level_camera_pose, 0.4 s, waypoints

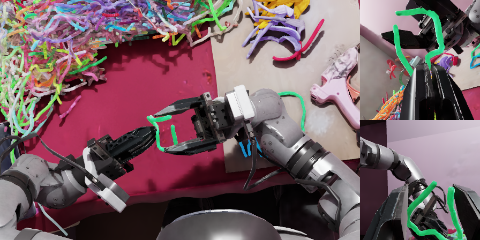R -107 733 54, -78 -59 -22, -31 5 95, 45. L -137 785 55, 87 -13 47, 39 76 -52, 3. Camera 940, -12 99 9, 99 12 0
R473683264422441478469505595045 L466696264587487547539576448003

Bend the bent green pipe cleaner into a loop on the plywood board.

R473683264422441479470506595044 L466696264588486546539576448000
